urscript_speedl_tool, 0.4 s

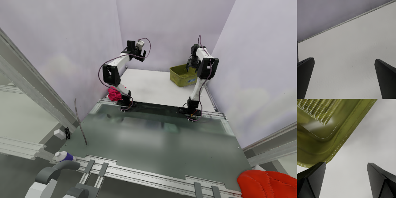R 457 454 911, 30 84 45, 88 -6 -47, 66. L -86 337 987, 39 21 90, 86 28 -43, 95. Camera 687, 0 69 73, 100 -1 0

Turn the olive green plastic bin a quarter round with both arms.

speedl(in_tool([0.138, 0.070, 0.158, -0.26, -0.05, 0.89]), a=5) # right
rq_move(78) # right
speedl(in_tool([0.000, 0.000, 0.000, 0.00, 0.00, 0.00]), a=5) # left
rq_move(0) # left
